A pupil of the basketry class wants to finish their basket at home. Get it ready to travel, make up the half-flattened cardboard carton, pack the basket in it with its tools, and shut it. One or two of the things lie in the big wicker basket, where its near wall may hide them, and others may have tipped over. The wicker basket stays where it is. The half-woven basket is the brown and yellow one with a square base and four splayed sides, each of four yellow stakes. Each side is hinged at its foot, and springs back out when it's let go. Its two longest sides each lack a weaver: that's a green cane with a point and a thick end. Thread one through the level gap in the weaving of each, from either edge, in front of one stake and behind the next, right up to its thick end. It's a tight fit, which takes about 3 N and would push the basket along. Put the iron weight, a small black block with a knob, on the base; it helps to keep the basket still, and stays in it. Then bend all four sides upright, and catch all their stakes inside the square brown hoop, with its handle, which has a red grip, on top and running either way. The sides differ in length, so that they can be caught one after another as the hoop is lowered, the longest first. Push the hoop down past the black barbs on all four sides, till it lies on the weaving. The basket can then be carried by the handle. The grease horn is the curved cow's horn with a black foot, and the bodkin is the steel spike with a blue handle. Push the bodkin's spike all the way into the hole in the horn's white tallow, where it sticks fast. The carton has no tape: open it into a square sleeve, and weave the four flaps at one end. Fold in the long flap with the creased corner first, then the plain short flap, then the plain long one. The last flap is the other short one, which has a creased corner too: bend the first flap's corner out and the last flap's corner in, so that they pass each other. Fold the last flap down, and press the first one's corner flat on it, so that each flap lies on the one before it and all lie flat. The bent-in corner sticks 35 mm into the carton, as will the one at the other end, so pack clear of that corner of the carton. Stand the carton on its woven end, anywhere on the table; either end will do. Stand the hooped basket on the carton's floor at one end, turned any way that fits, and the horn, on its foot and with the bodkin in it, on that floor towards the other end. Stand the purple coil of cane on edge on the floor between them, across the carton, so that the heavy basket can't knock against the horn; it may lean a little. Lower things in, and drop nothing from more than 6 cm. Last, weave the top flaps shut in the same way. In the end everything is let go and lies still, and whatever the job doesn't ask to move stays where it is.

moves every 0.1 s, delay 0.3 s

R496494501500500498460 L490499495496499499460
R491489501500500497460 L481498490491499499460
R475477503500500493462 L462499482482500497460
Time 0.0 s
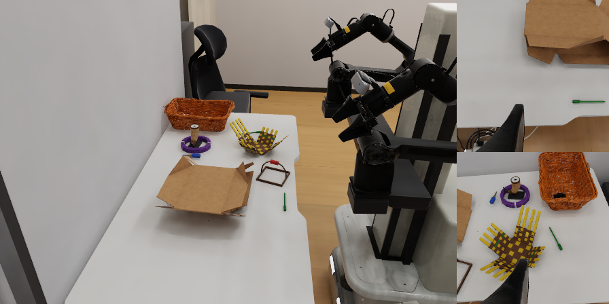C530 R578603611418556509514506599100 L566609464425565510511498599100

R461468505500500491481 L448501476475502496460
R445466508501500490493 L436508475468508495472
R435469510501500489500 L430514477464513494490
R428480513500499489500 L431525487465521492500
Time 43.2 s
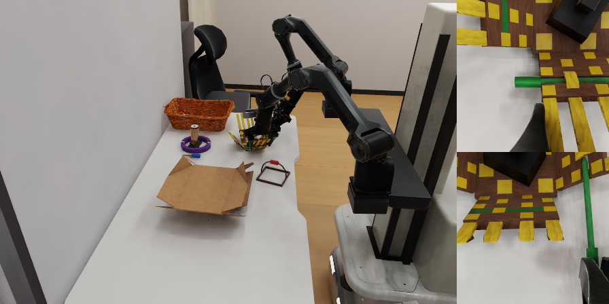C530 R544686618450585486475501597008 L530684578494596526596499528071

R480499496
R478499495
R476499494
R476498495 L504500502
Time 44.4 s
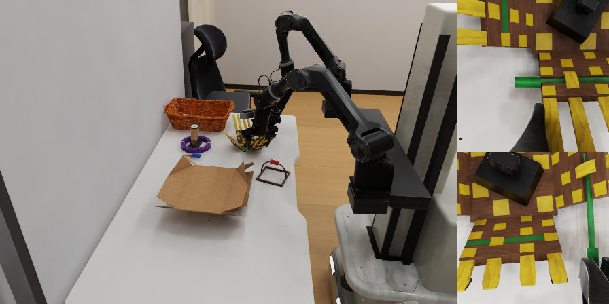C530 R536687615456589487477502597008 L528684576493596526595499531071

R474496496499498508493 L506500503
R474496495499498508493 L505500503
R474496495499498508493 L505500503
R474496495499498508493 L505500502
R474496496499498508493 L505500502
R474496495499498508493 L505500502
R474496495499498508493 L505500502
R474496495499498508493 L505500502
R474496495499498508493 L505500502
R474496495499498508493 L505500502
R474496495499498508493 L505500502
R500500500500500500493 L505500502
L505500502
R498500499 L505500502
R498500499 L505500502
R497499501500498500493 L505500502
R497498502500496500493 L505500502
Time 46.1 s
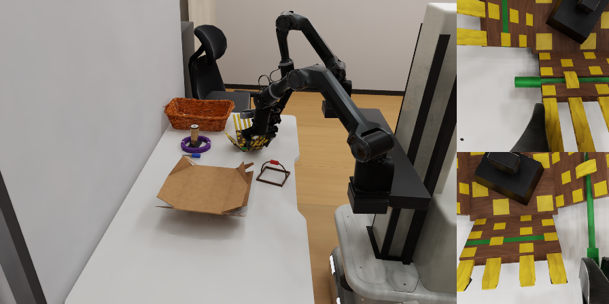C530 R536687615457589488477502597008 L527684576493596526595499530071

R497498502500495499493 L505500502
R497497501501494499493 L505500502
R493496501501495501493 L505500502
R488495501501496503493 L504500502
R482494500501497505493 L503500501
R476493499501498506493 L503500501
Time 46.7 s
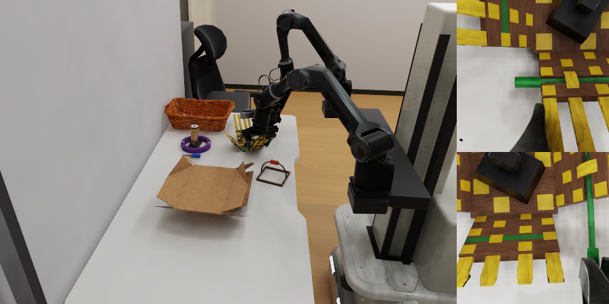C530 R537686616459590486474503597008 L528684576493596526596499530071

R474493498501498506493 L503500501
R471493496501498506493 L503500501
R470493496500498506493 L502500501
R468492495500499507493 L502500501
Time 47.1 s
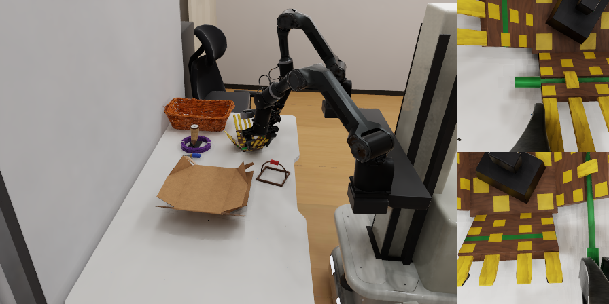C530 R536686616460591486473503596008 L528684576493596526595499530071

R466491494500499508493 L502500501
R464490493499498509493 L502500501
R465490493499498510493 L502500501
R462489493499499511493 L502500501
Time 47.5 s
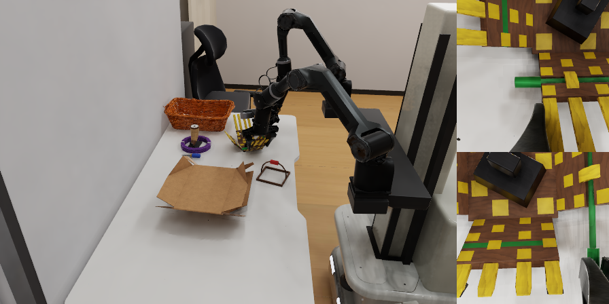C530 R535687616463592487473503596008 L528684576493596526595499531071

R459489492499498512493 L502500501
R459489491498498512493 L502500501
R456489491498498513493 L502500501
R453488490498498513493 L502500501
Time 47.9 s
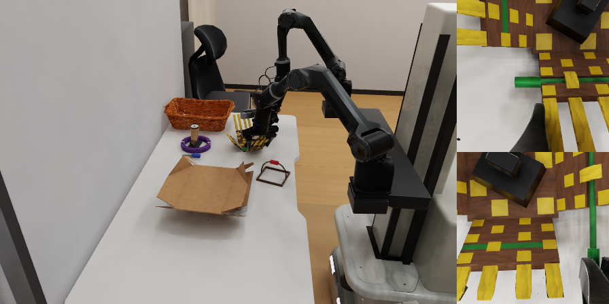C530 R535687616466593488473503596008 L528684576493596526595499531071

R452488489498498514493 L502500501
R453488489498498515493 L502500501
R453488489497498516493 L502500501
R453488489497498516493 L502500501
